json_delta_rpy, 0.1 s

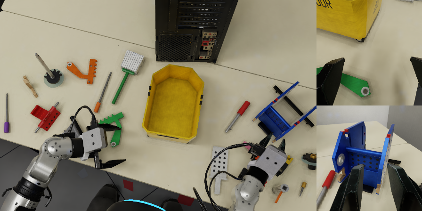R 354 -258 110, 95 -29 -15, -29 -96 2, 29. L 231 128 66, 42 -77 -48, -88 -47 -2, 82. Camera 81 -28 942, 31 10 -95, 30 -96 0

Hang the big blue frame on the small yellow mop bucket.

{"right": {"position": {"x": 1.5, "y": -3.0, "z": 1.4}, "rotation": {"roll": 0.0, "pitch": -1.2, "yaw": -3.9}, "grip": 0.34}}
